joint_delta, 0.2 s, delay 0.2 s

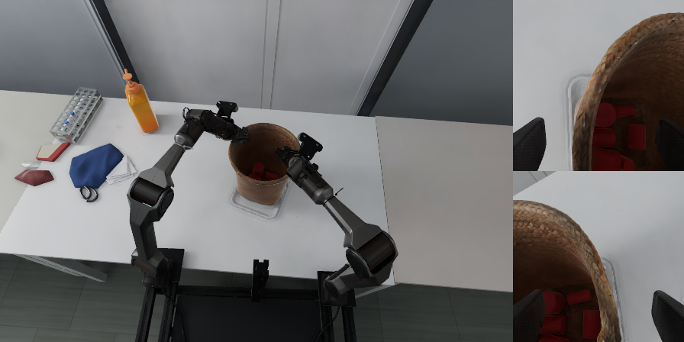R joints 43 85 -74 -32 56 79, 356 -141 253, 63 -8 -77, -40 -88 -24, 80. L joints -21 108 -103 -21 58 1, 447 69 242, 38 -44 -81, -36 -88 31, 79. Camera -168 -26 1073, 50 2 -87, 9 -100 2

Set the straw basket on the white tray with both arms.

R545459439509608489501 L517443482517568480501
